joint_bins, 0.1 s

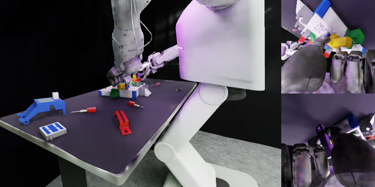R joints 63 -48 5 81 -109 -4 1, 500 -148 53, 8 37 -92, -97 -20 -16, 19, tips -37 -81 197, -34 -106 195, -18 -75 99, 1 -78 90, 19 -87 80. L joints 97 -52 -41 104 -71 -25 -23, 445 127 77, 10 -49 -86, 98 20 0, 28, tips -44 78 197, -43 115 198, -17 75 101, 3 76 93, 21 82 84. Camera -30 775 243, 47 -85 -26, -88 -48 0

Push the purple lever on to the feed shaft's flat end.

128 129 128 128 128 128 127 12 128 128 128 128 128 128 128 128 128 128 128 128 128 128 128 128 128 128 128 128 128 128 53 128 128 128 128 128 128 128 128 128 128 128 128 128 128 128
